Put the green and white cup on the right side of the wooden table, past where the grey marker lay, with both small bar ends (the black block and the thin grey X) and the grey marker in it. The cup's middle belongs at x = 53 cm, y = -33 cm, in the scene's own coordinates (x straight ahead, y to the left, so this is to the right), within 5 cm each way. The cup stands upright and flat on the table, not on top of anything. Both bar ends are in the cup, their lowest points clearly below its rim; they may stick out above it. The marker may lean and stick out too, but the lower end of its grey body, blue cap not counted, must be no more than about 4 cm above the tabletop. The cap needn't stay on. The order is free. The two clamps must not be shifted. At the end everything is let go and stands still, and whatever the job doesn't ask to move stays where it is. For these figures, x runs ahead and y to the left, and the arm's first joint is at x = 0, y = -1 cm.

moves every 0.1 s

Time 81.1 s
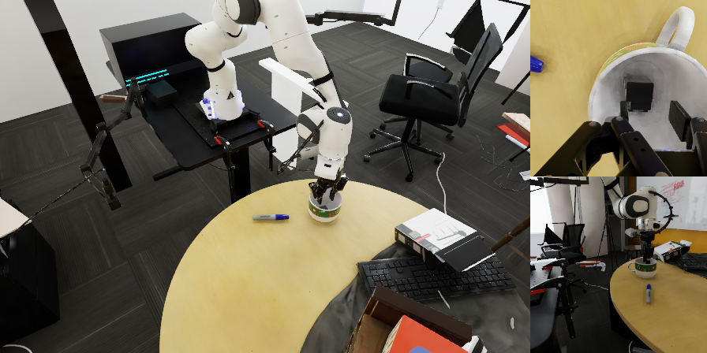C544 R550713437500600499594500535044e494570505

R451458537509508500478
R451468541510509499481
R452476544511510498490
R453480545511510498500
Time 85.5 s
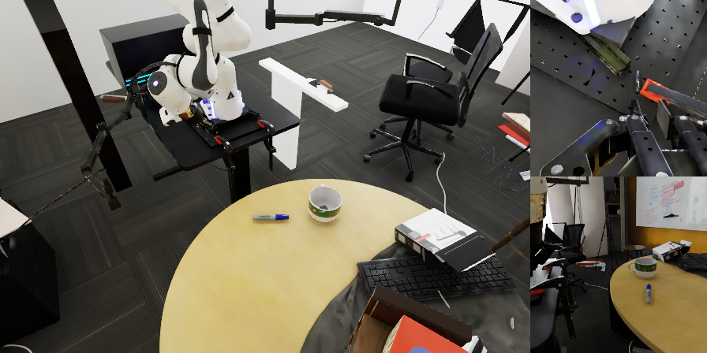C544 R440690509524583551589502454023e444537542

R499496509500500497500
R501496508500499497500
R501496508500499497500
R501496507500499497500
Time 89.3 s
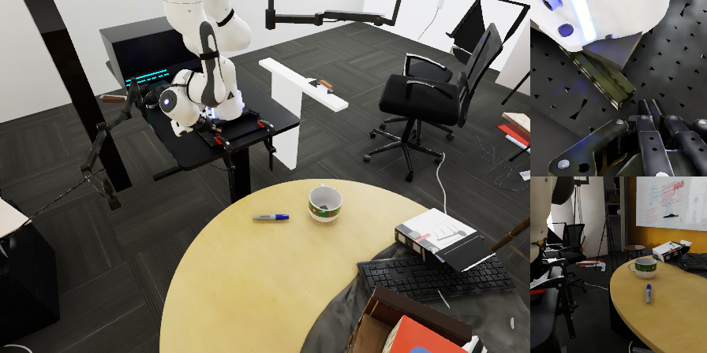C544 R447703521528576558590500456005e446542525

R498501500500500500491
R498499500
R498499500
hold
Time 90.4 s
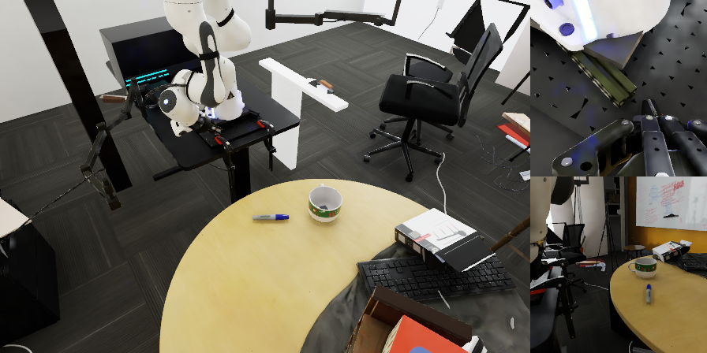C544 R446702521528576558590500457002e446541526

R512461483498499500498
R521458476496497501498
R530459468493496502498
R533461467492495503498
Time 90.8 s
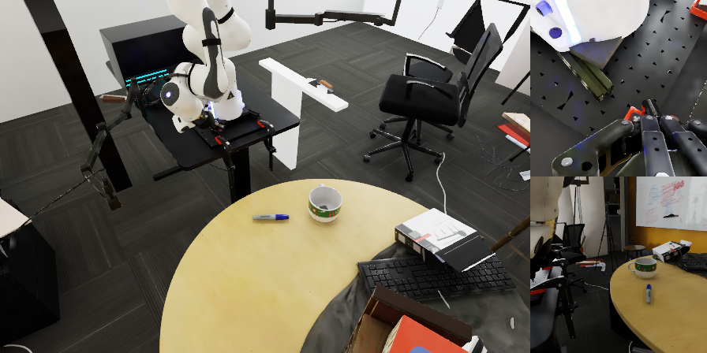C544 R452694514527578556591498460002e447538535

R536469470492494503498
R537476471493495503498
R539481471493495502498
R541486470493496502498
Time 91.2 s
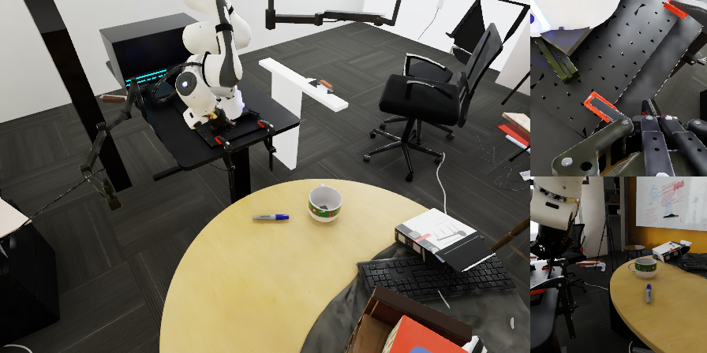C544 R462689505521583551594496467002e448536543

R542489469493496502498
R542492468493496502498
R542494467493496502498
R541496466493496502498
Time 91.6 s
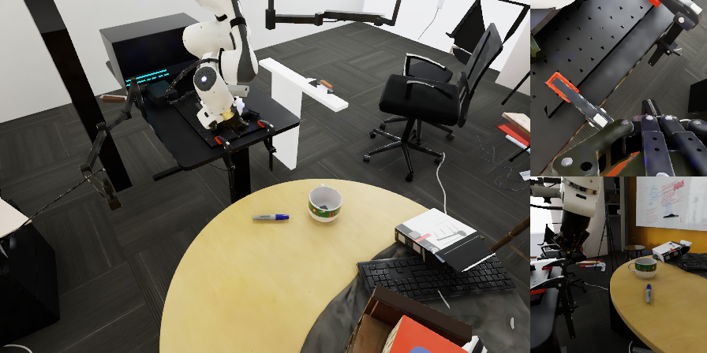C544 R474686497518587546596494474002e451536543

R541498466493496503498
R541500466493496503498
R542502466493496503498
R543502466494496502498
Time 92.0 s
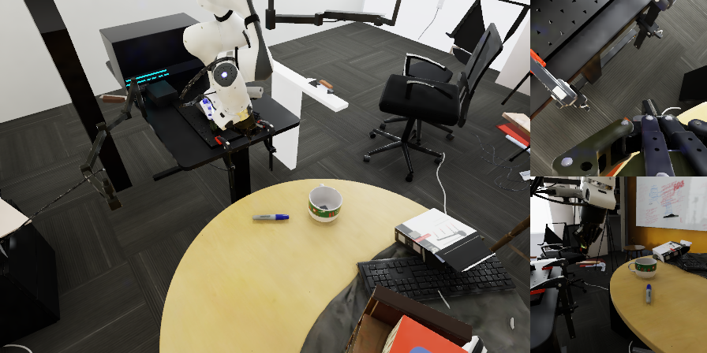C544 R485685488513591539598494481002e455537540

R543503466494496502498
R543504465494496502498
R544504465494496502498
R544505466494496502498
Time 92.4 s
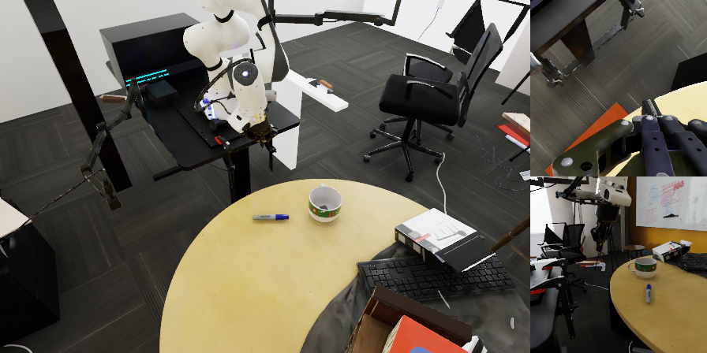C544 R497686479510594533599494487002e460538535

R544505466494496502498
R543505466493496502498
R543506465493496503498
R542506465493495503498
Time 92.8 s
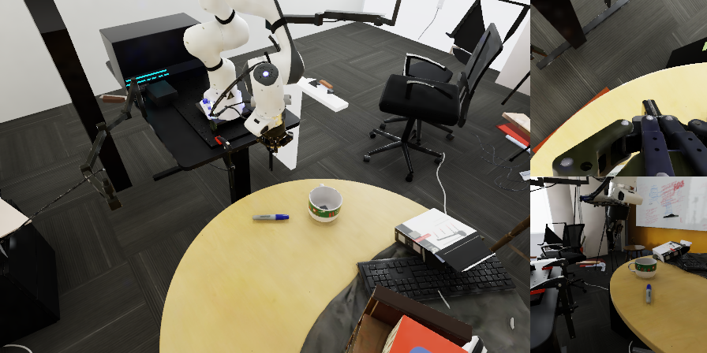C544 R509686470509596526599493493002e465541530

R541507465493495504498
R541508464493494504498
R541509464493494503498
R542510464493495503498
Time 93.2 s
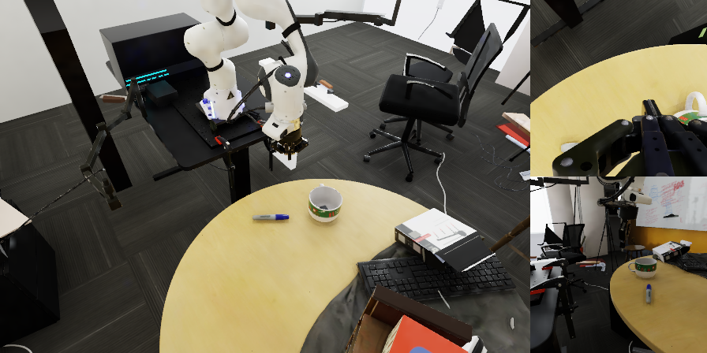C544 R521688461506598519600494500002e471544525

R542512464492495503498
R542513464492495503498
R542513464492495503498
R542515464493495503498
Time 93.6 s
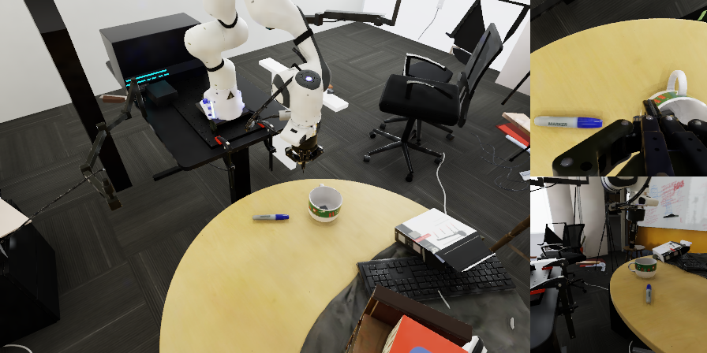C544 R532691452503599512600496507002e478549519

R542516464492495503498
R539516466493495502498
R530514472494497502498
R524514476495498502498
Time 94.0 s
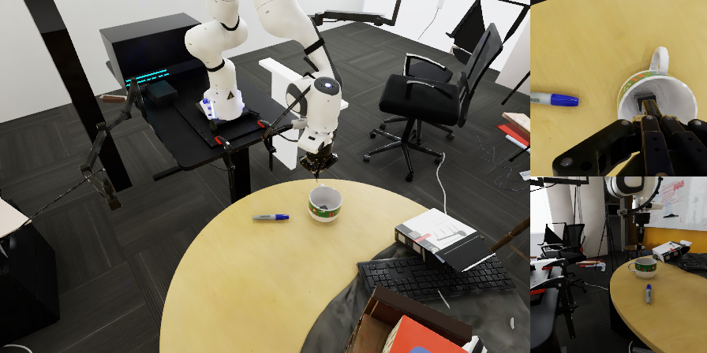C544 R543695445502600506599497513002e484555514

R519512478496499502498
R517511480496499502498
R516509481497499502498
R514508483497500502498
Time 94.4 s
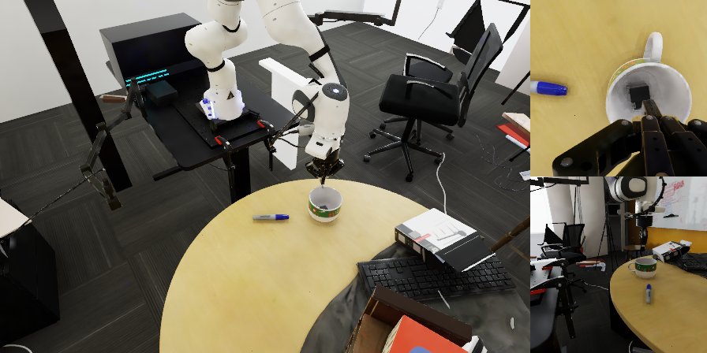C544 R548698441502600504599498515002e488559511

R512507485497500502498
R510506487497500502498
R509505488497500502498
R508504488
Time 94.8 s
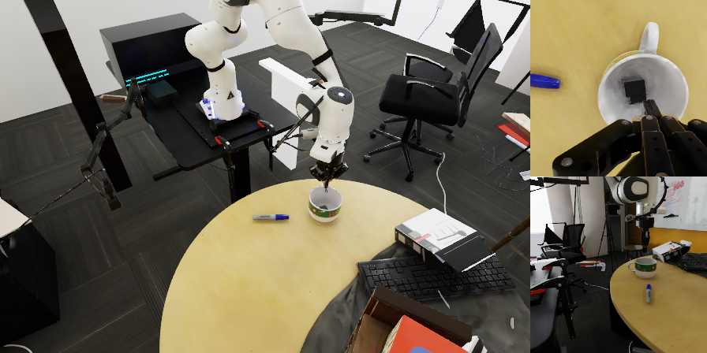C544 R550700439501600502599499517002e490561510

R508504489
R506502490
R504501492
R502500493
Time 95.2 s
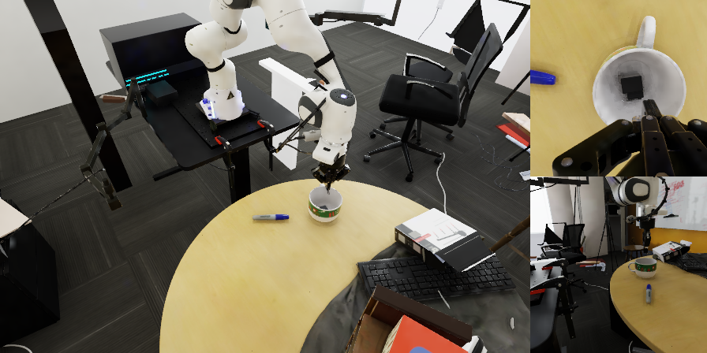C544 R552701438501600502599499517002e491563509

R501500495
R500499495
R500499496
R500500498
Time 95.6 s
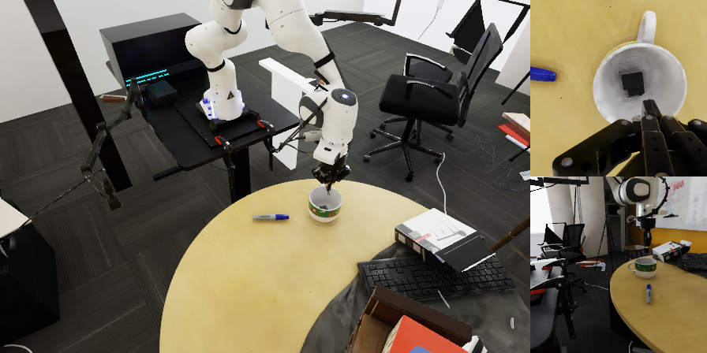C544 R552701437500600500599500516002e491563509

hold
hold
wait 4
R505509504
R510519507
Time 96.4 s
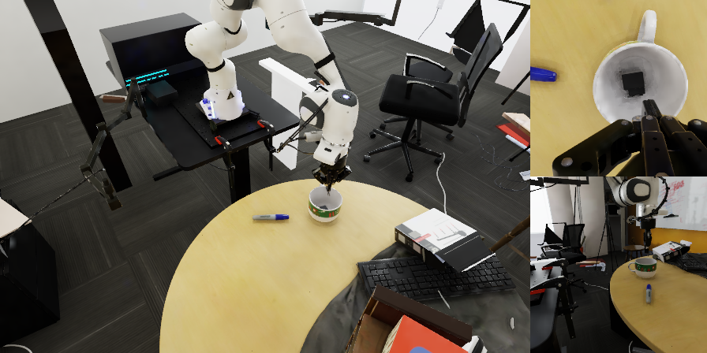C544 R552701437499600500599501516002e492564509

R513529508
R515536507
R513540503
R510542499
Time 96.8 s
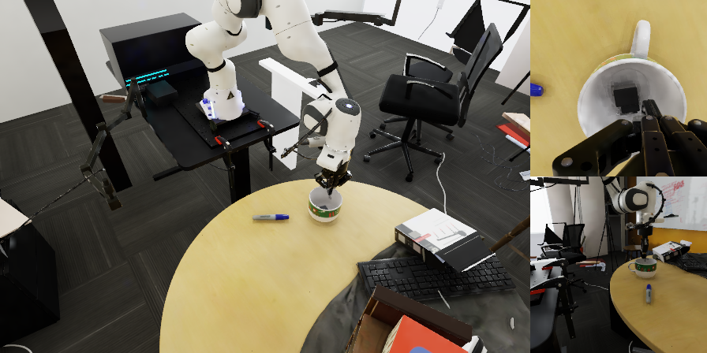C544 R555711441498600502599502516002e496569507

R507538497
R506534495
R505524495
R505517495
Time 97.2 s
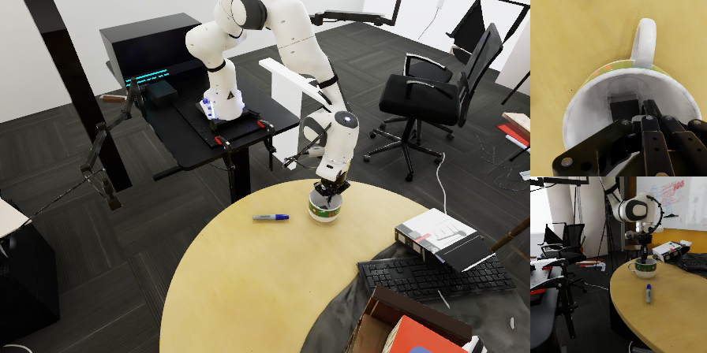C544 R555721441498600502599502516002e499575504

R505508495498500498514
R504502496498500498509
R503498496498500498507
R503496497
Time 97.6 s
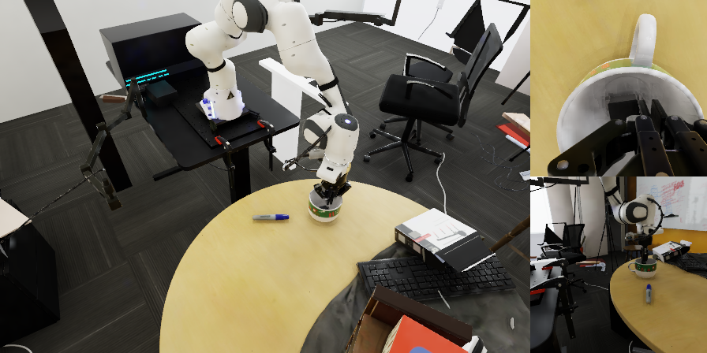C544 R556722440498600502599502516010e499576504

R501482497
R500468498
R495455498501494501500
R488445501504487504500
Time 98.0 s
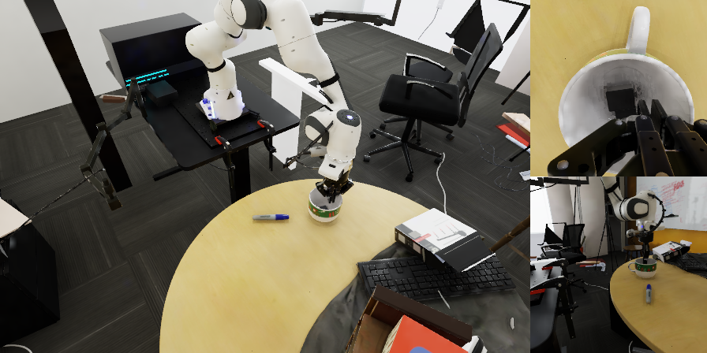C544 R557716439498600501598502518010e498574505

R483448502506480506500
R481454502507476507500
R478466501508474507535
R476475501509473507535
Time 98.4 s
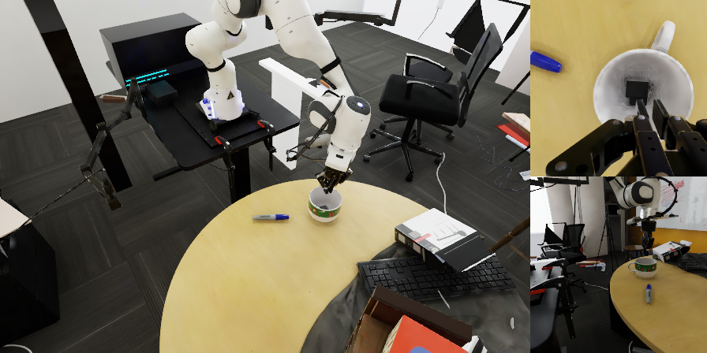C544 R551704438488599505592509539018e495568507

R474485500510473507532
R473490500510473507523
R474496499510473507514
R475500499510473506506
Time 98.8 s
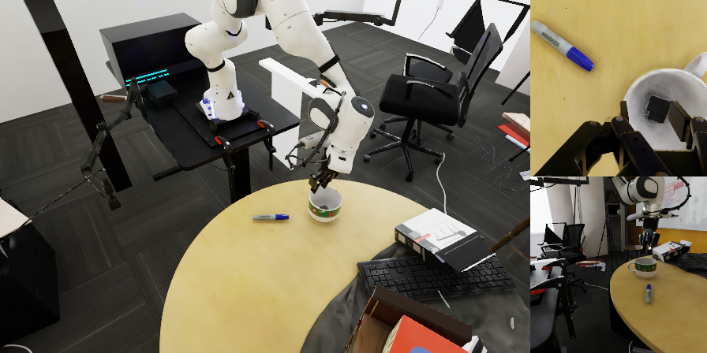C544 R542701437476597509578514562046e493568506

R477505498510472506500
R478509497510472506500
R478513497510472507500
R479514497511473507500
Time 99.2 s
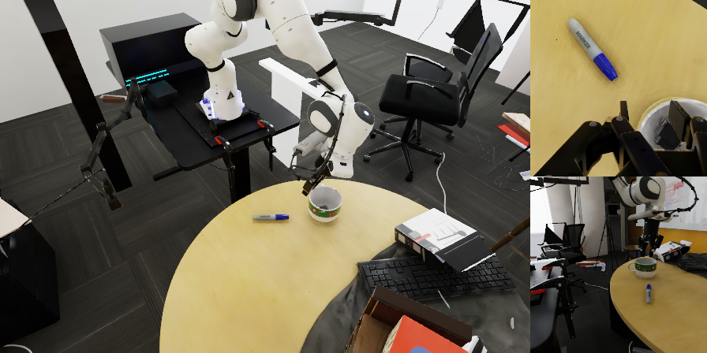C544 R533702436464593509557515581046e494570504

R480515497511473507500
R481516497511473506500
R481517497511473506500
R481517497511473506500
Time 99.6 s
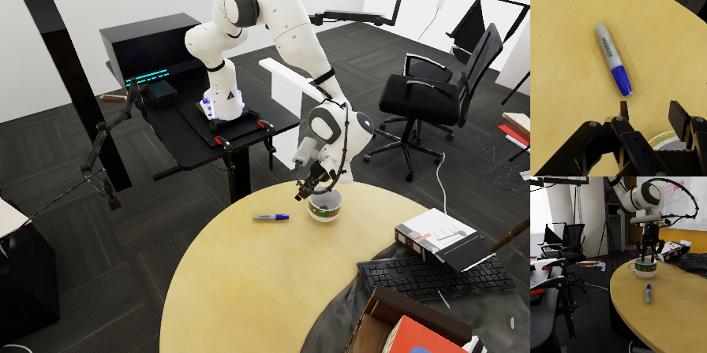C544 R526706434453588506533512594046e495573502

R481518497511473507500
R482517497510474506500
R488514499509480504500
R491512500507485503500
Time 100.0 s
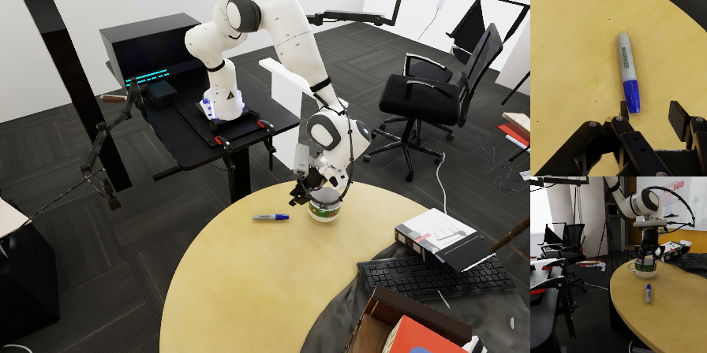C544 R520711433445584501511507599046e496576501

R492511501506488502500
R492510501505490501500
R493509501505491500500
R493509502505492500500
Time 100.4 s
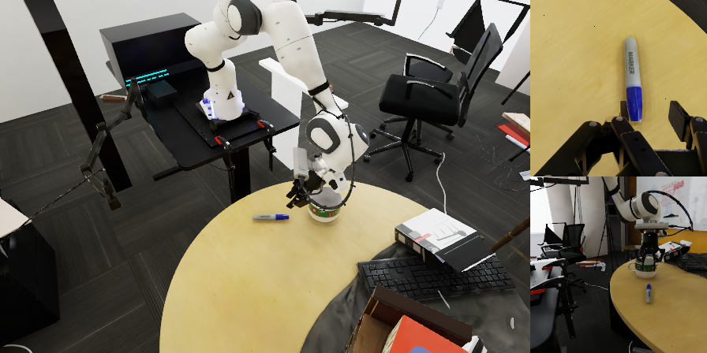C544 R518713432443582498503504600046e497578500

R493509502505493500500
R493510502504493499500
R493509502504494499500
R496508503504495498500
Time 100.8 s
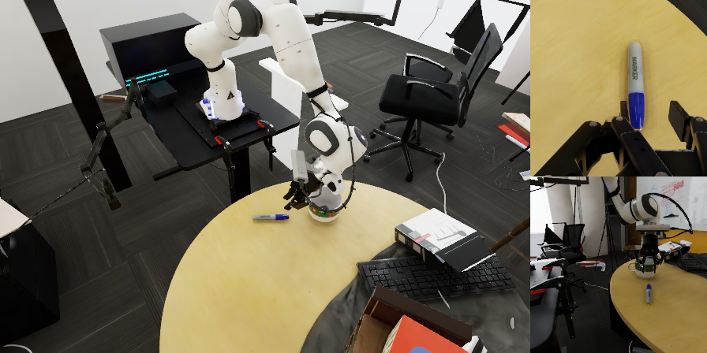C544 R515714432441580497498502600046e497579500

R498506504503496498500
R500505504503497497500
R501504504503497497500
R501504504503497497500
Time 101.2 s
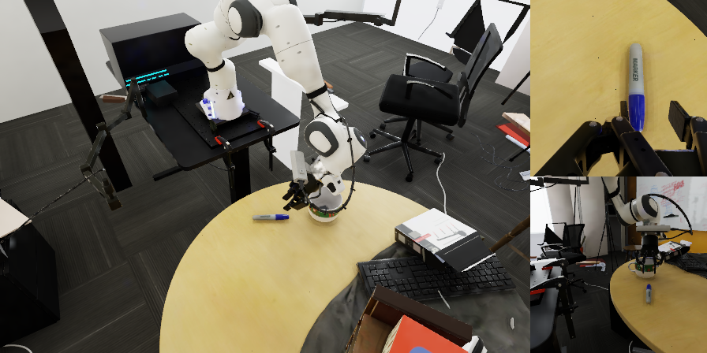C544 R515715432440580497497501600046e497579499

R501504504502497497500
R501504504502498497500
R500503504501499497500
R500501503
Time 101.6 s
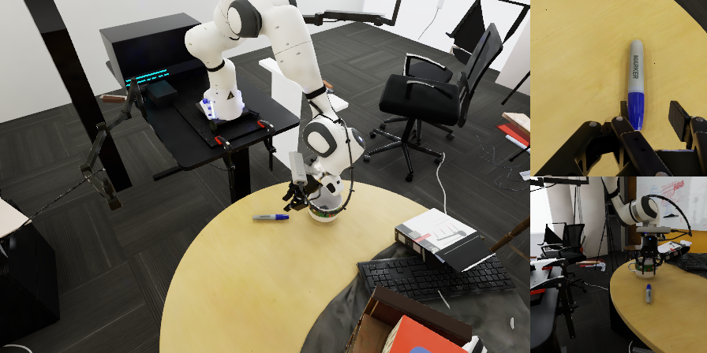C544 R515716432442581497495500600046e497579499

R501498503
R501496503
R502495502
R501496502
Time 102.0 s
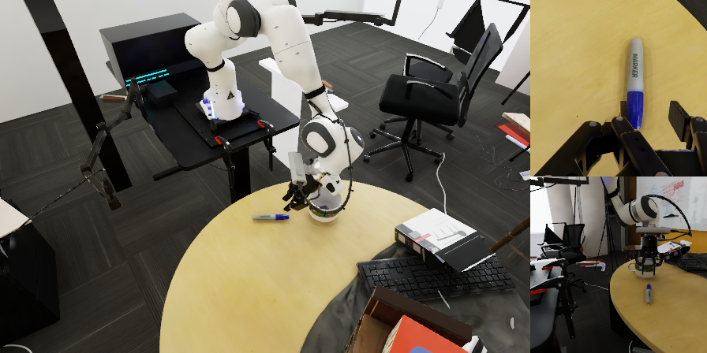C544 R515716432443582497495500600046e496579499

R500497501
hold
hold
hold
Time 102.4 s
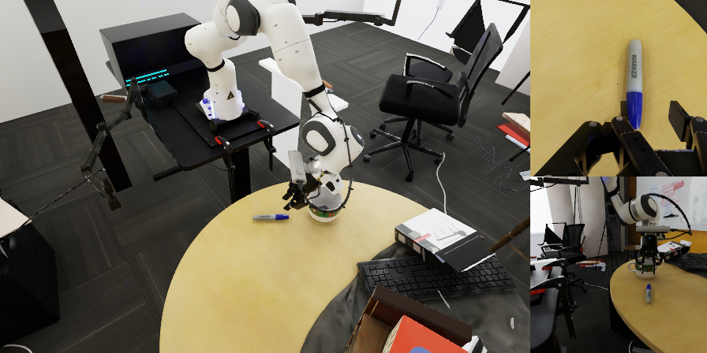C544 R515716433443582497495500600046e496578499

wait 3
R492508498500501500500
R483515495500503500500
R474527495
R470537494
R470542494500502501500
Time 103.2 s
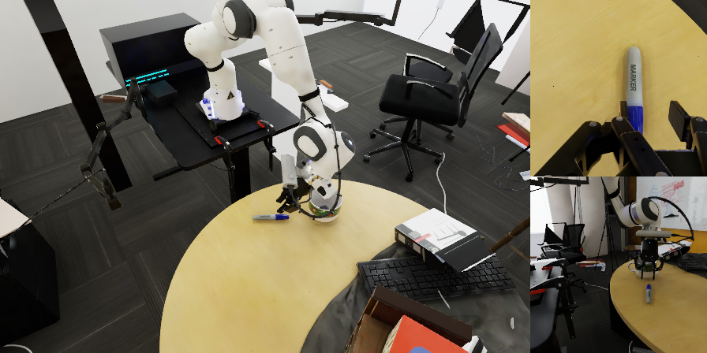C544 R508721433444583500498498600046e494579497

R474539494
R480535493
R486526492498499502500
R491519491497499502500
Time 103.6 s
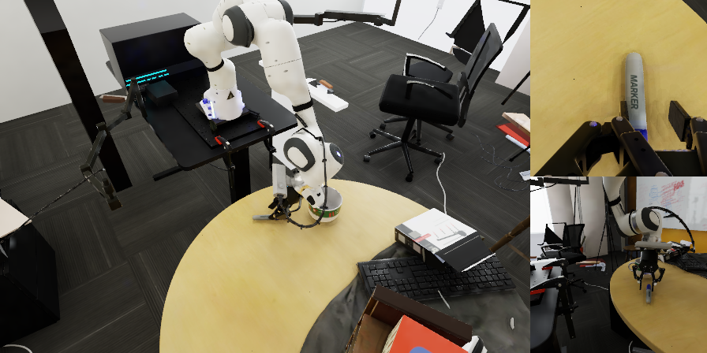C544 R502730433444583502499497600046e493584494

R495512491497499502495
R497508490497499501495
R498506490497499501493
R498505491497499502500
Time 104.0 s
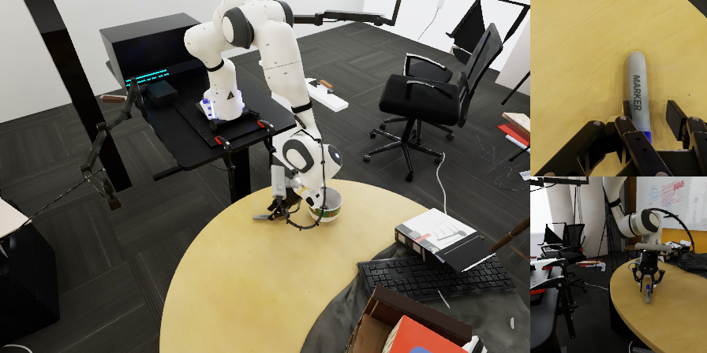C544 R502731433444583502499497600038e493584494

R497505491497499502491
R497505491497499502495
R498505492497500502465
R500504494498500501468
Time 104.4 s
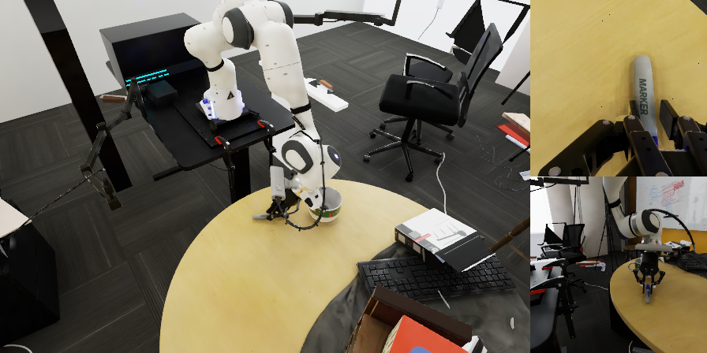C544 R501731432443582500498498600024e493585494

R502503496499500501472
R503502497499500501479
R502502498499500501479
R501502500500500500479
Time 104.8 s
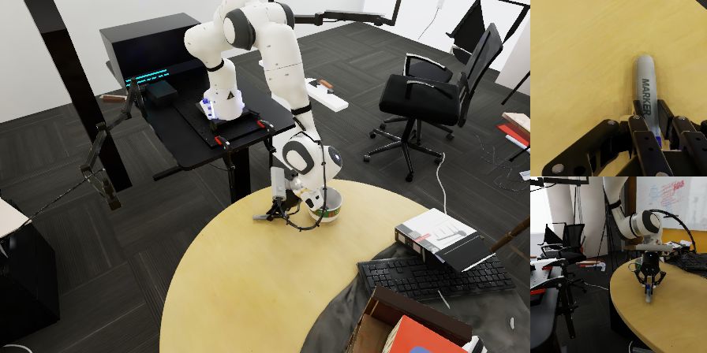C544 R501731431443582499498500600021e494586494

R501502501
R501502501
R501502501
R501502501
R501494501
R501486501
R503471502
R505457503
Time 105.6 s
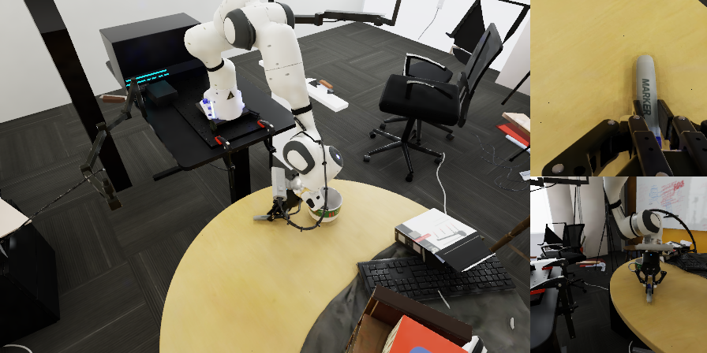C544 R502730430443582498498501600021e494585494

R514441505499504494490
R523428508498507487490
R529431514498511481490
R530438519498513477490
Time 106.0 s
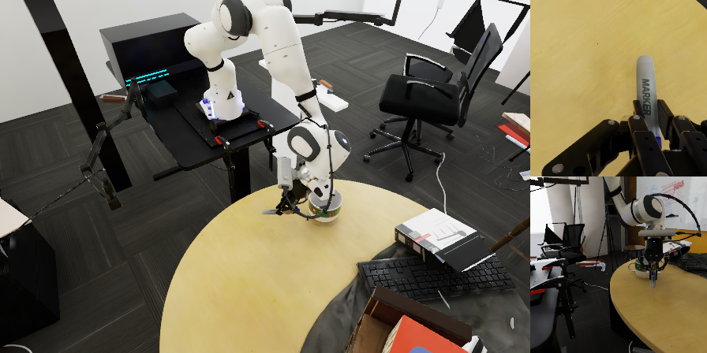C544 R511717427452587497504505600021e491576497

R530449521497514475490
R530458522497514475490
R532463523497514475490
R534465522496514475490
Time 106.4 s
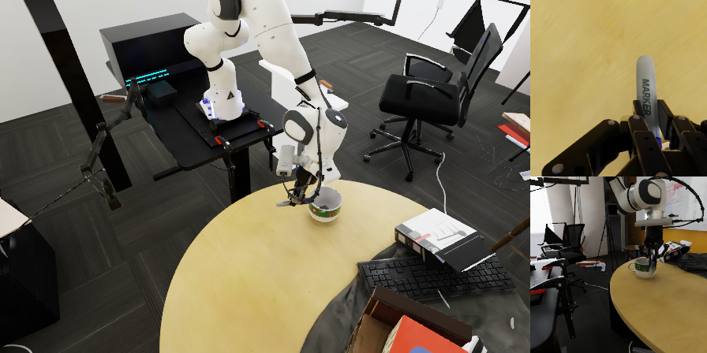C544 R523708428473596498518507598021e485567501

R536466521496514475490
R535466520496514475490
R535467520495514475490
R534468519495514475490
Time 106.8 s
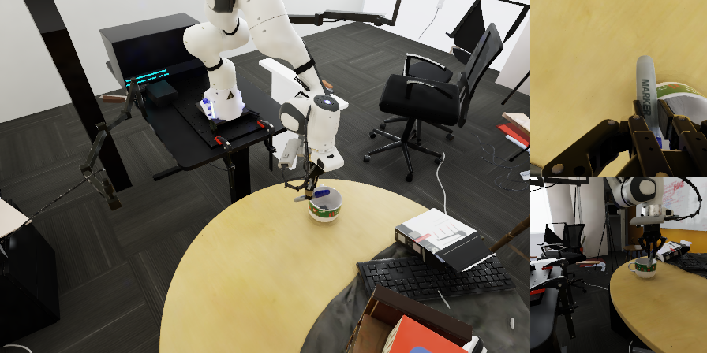C544 R537702430498600494532506594021e481562503

R521473517497510483490
R518477517497509485490
R516479514497508486490
R517481514497508485490
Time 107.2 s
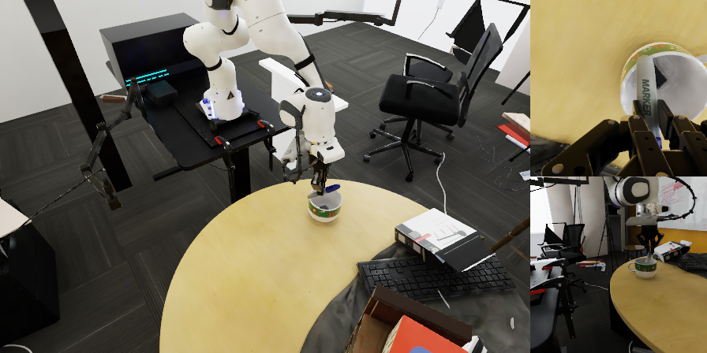C544 R546699432513599490541503591021e479560504

R510483513498506489490
R506484512499505492490
R504486510499504494490
R504486510499503495490
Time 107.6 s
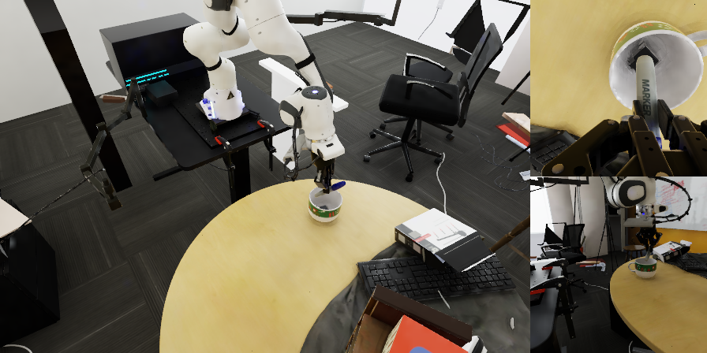C544 R551698433520597488545501589021e478560504

R504488509499503495490
R503489509499503496490
R503490509499503496490
R503491508499502496490
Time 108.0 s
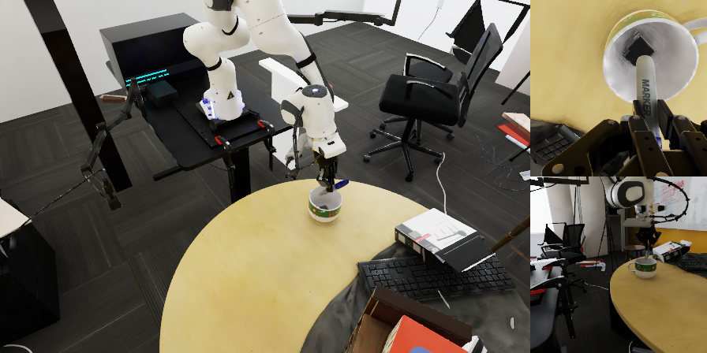C544 R554697433523596487547501588021e479560504

R502492508500502497490
R500493508500502497490
R498493507
R497493506
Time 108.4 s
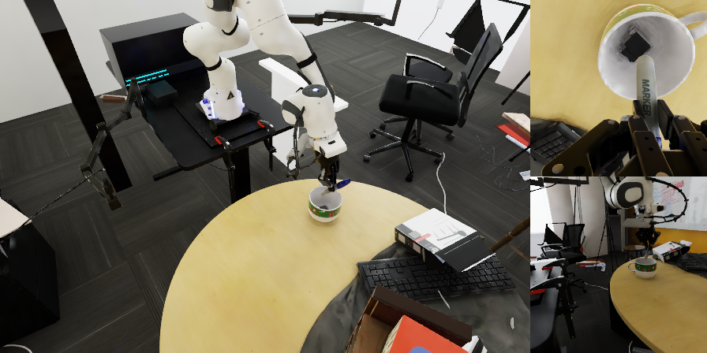C544 R555697434524596487548500588021e479560504

R496493506
R495492506
R495492506
R494492505
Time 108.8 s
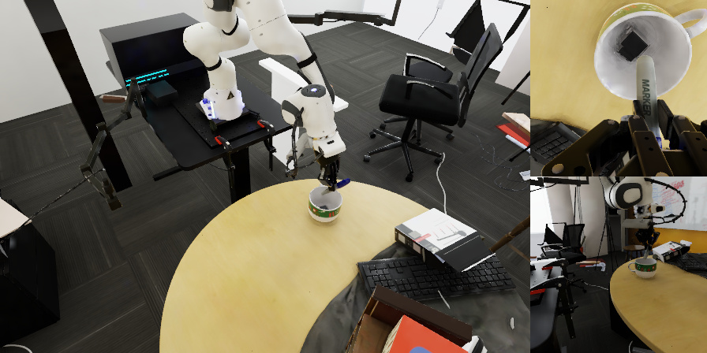C544 R555697435526596486550499587021e479560504

R494492503
R495493502
R497496501
hold
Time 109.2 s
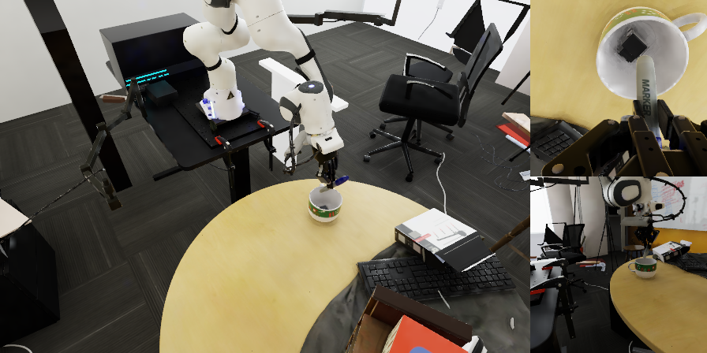C544 R554695435526596486549500587021e477558506

hold
R501502500
R501502499
R502502499
R502502499
R502502499
R502502499
R502502499
R502502499
R501516500
R501531500
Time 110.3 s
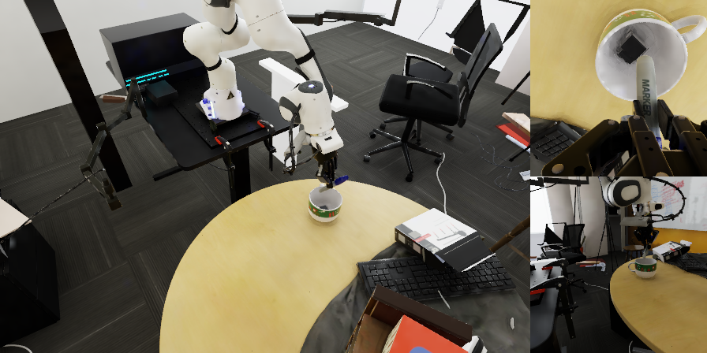C544 R554696436526596487549499587021e478559505

R500544501
R499552499
R498549497
R498542495
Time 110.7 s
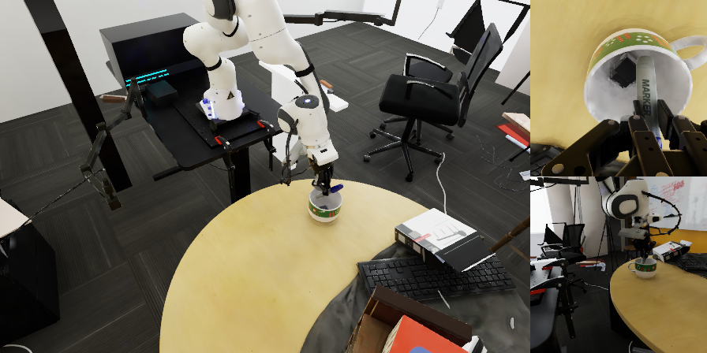C544 R552709439526596489549497587021e480565500

R499530494497499500490
R500520493497499500490
R501510492497499501515
R502503492497499501515
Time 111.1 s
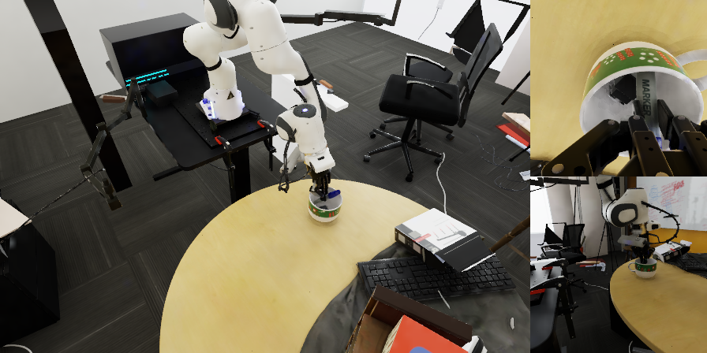C544 R551715439526596489549497587024e481569497

R502499492497499501515
R502498493497499500508
R497485495497499501500
R492471497497499501500
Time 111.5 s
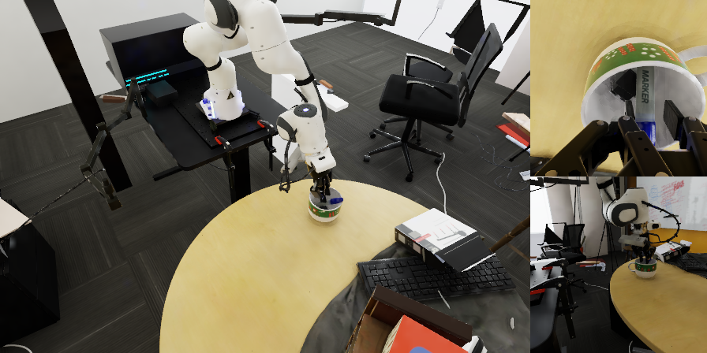C544 R552714438526596488549498587036e481568498

R487459494500499506500
R481451494504499511500
R479459487507499516500
R482469479507500517500
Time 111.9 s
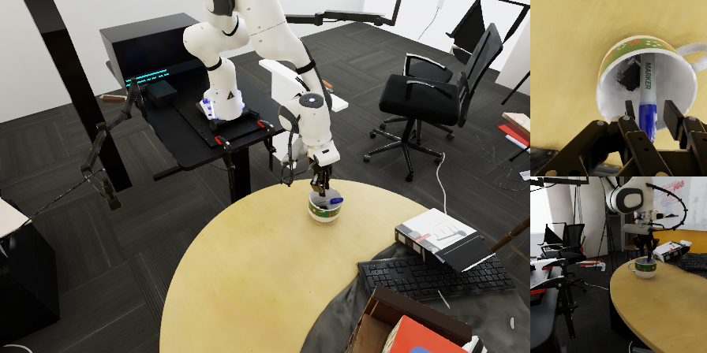C544 R549703436518598494548497588036e480562502

R488483478505500514500
R492497478503501512500
R493506479502501510500
R494511479501501509500
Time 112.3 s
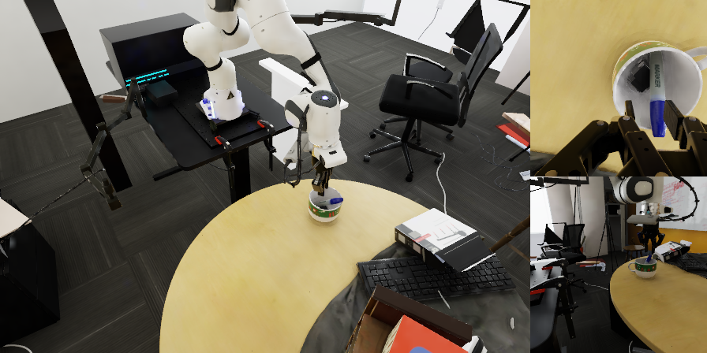C544 R547699432509600499548496588036e481562503

R495512479500501508500
R496511480499501507500
R496510481499501507500
R496508481499501507500
